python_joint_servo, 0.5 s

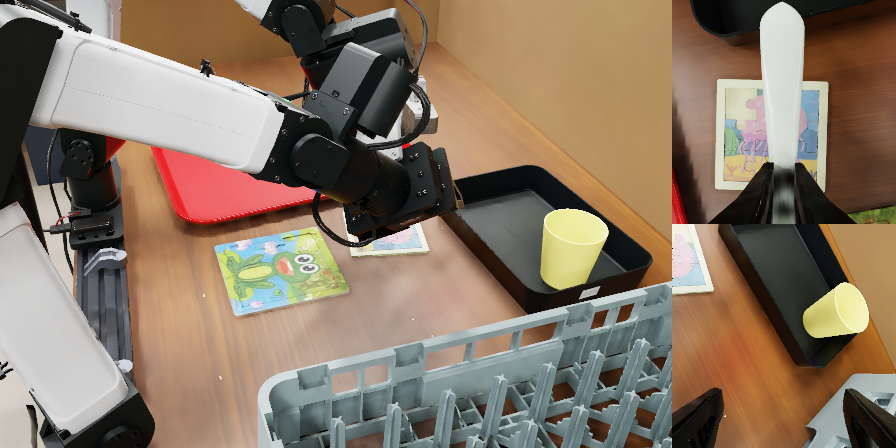R joints 24 79 48 -7 1 -46, 367 -84 163, 70 32 -63, 70 -45 55, 65. L joints -25 102 72 -38 -9 -15, 376 89 102, 40 -5 -91, -16 -99 -2, 12. Camera 101 -631 570, 23 78 -58, 96 -28 0
right.servo_j([0.412, 1.382, 0.832, -0.115, 0.011, -0.811])
right.gripper.move(0.065)
left.servo_j([-0.434, 1.773, 1.255, -0.657, -0.149, -0.258])
left.gripper.move(0.012)

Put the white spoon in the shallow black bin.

right.gripper.move(0.048)
left.servo_j([-0.338, 2.038, 1.606, -0.703, -0.075, 0.047])
left.gripper.move(0.007)
